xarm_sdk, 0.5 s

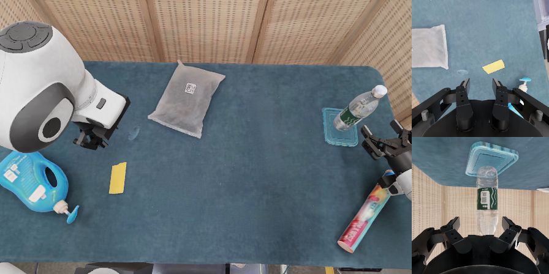R 553 -463 149, 92 32 -24, -33 95 0, 85. L 387 265 234, 0 0 -100, -97 25 0, 45. Camera 168 -4 834, 38 4 -93, 14 -99 1
right.set_servo_cartesian([553.2, -462.9, 149.0, -179.4, 76.3, -160.4])
right.set_gripper_position(848)
left.set_servo_cartesian([387.2, 265.4, 234.2, 179.8, -0.1, -104.3])
left.set_gripper_position(448)

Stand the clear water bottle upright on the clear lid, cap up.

right.set_servo_cartesian([534.7, -452.2, 152.2, -180.6, 75.4, -160.1])
right.set_gripper_position(850)
left.set_servo_cartesian([387.3, 265.3, 234.2, 179.8, 0.0, -104.3])
